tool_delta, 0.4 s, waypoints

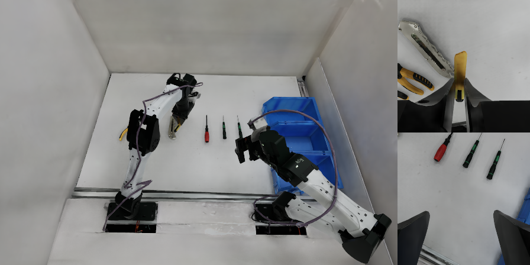R 191 770 382, -37 55 75, 90 0 44, 89. L -80 895 571, 3 99 11, 89 2 -46, 14. Camera 972, 1 87 50, 100 -1 0

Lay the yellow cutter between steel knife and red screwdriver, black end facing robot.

R500500500500500500501 L529520538508496438486
